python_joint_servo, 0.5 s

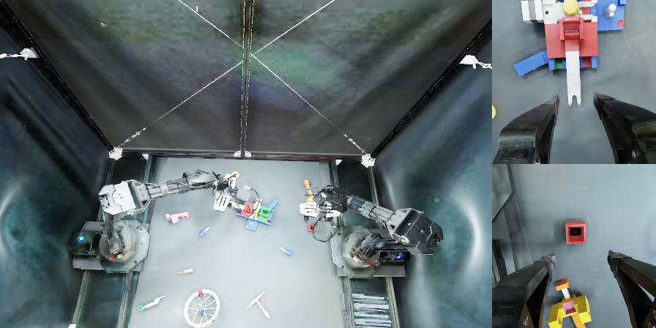R joints -44 -12 50 12 61 -139, 114 -299 71, -24 1 -97, 3 100 1, 53. L joints 29 18 9 -16 48 53, 185 40 78, -8 -32 -94, -96 28 -2, 36. Camera -202 5 1269, 43 -2 -90, 2 -100 3
right.servo_j([-0.776, -0.210, 0.872, 0.218, 1.067, -2.419])
right.gripper.move(0.053)
left.servo_j([0.498, 0.311, 0.163, -0.287, 0.835, 0.928])
left.gripper.move(0.036)

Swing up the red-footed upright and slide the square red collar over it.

right.servo_j([-0.772, -0.197, 0.893, 0.221, 1.051, -2.433])
right.gripper.move(0.054)
left.gripper.move(0.037)
